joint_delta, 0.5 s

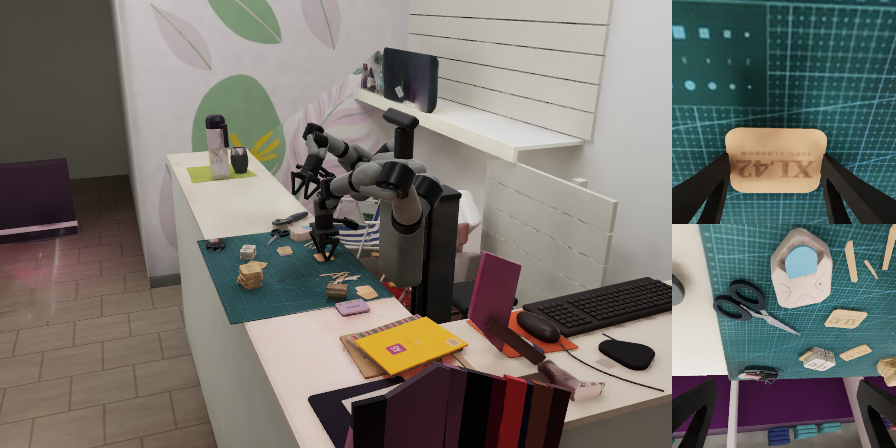R joints 49 82 110 -139 31 -71 -90, 256 -214 150, 47 17 -87, -16 98 10, 89. L joints 42 148 97 -144 34 -10 -67, 250 5 18, 1 0 -100, 0 100 0, 58. Camera 836 1696 771, -33 -88 -34, -94 35 0

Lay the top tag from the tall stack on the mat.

R500500500500500500500501 L500496500499500497501515
